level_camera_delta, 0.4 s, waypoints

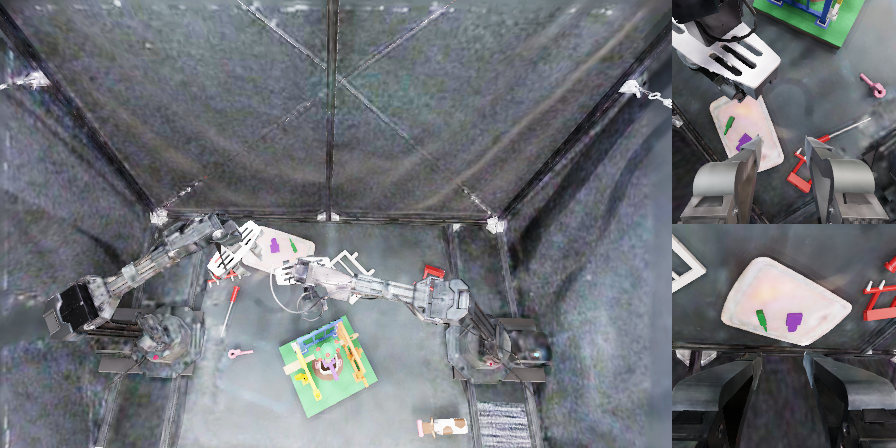R -89 1081 398, -27 87 41, -94 -16 -29, 32. L -191 973 355, 20 98 -2, -62 11 -78, 38. Camera 1249, 3 90 44, 100 -3 0

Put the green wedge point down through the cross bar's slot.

R499548545512492494501 L493472520519508498501
